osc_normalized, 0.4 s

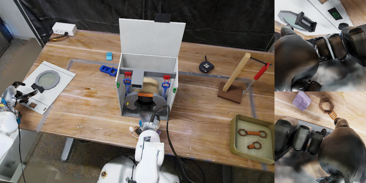R 388 25 59, 13 32 -94, -93 36 0, 33, tips 3 -136 244, 4 -177 243, 13 -140 144, 30 -147 140, 45 -146 123. L 500 605 63, 68 -22 -70, 32 95 1, 73, tips -50 118 241, -50 203 242, -17 145 148, 0 152 138, 18 158 127. Camera 38 -11 887, 54 7 -84, 14 -99 0

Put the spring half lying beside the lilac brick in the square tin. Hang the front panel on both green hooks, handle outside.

[0.000, -0.002, -0.004, 0.000, 0.000, 0.000, 0.25, 0.000, 0.000, 0.000, 0.000, 0.000, 0.000, 0.000, 0.000, 0.000, 0.000, 0.000, 0.000, 0.000, 0.000, 0.000, -0.003, 0.013, -0.003, -0.005, 0.003, 0.014, -0.60, 0.000, 0.000, 0.000, 0.000, 0.000, 0.000, 0.000, 0.000, 0.000, 0.000, 0.000, 0.000, 0.000, 0.000, 0.000]
